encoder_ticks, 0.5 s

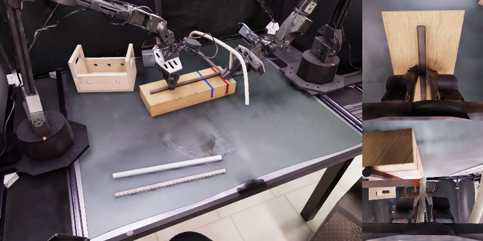R joints -11 -3 68 -15 -43 11, 36 -101 94, 0 93 -37, -100 2 6, 3. L joints 13 12 18 -1 50 10, 92 69 64, 0 -14 -99, 100 2 0, 12. Camera -619 305 596, 68 -26 -68, -36 -93 -1
1928,2013,2822,1880,1558,2178,3,2200,2187,2255,2037,2622,2161,12

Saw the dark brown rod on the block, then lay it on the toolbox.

2257,2021,2808,2335,1546,1992,0,2202,2190,2255,2037,2618,2161,0
